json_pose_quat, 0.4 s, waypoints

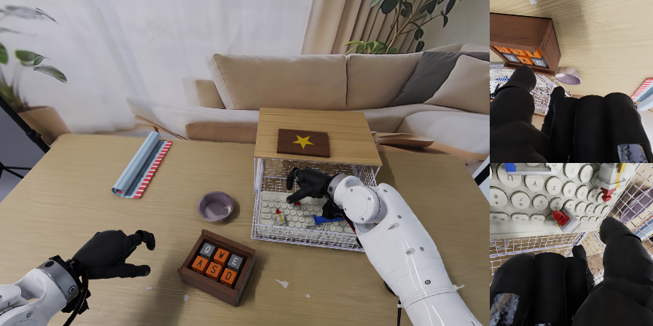R 567 -150 108, -2 80 -59, -98 11 19, 36, tips -5 -122 210, 8 -164 203, -20 -127 106, -7 -125 94, 13 -116 90. L 352 202 150, 4 -71 -71, 100 5 1, 36, tips -22 131 208, -3 173 204, -19 130 106, -5 129 94, 12 123 88. Camera 93 -24 719, 70 1 -72, 1 -100 -1
{"right": {"position": [0.567, -0.150, 0.108], "rotation": [0.273, -0.562, 0.693, 0.358], "gripper": 0.036, "thumb": [-0.005, -0.122, 0.210], "index": [0.008, -0.164, 0.203], "middle": [-0.020, -0.127, 0.106], "ring": [-0.007, -0.125, 0.094], "little": [0.013, -0.116, 0.090]}, "left": {"position": [0.352, 0.202, 0.150], "rotation": [0.279, 0.639, 0.667, -0.262], "gripper": 0.036, "thumb": [-0.022, 0.131, 0.208], "index": [-0.003, 0.173, 0.204], "middle": [-0.019, 0.130, 0.106], "ring": [-0.005, 0.129, 0.094], "little": [0.012, 0.123, 0.088]}}

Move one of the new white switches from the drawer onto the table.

{"right": {"position": [0.572, -0.149, 0.073], "rotation": [0.274, -0.551, 0.702, 0.358], "gripper": 0.035}}
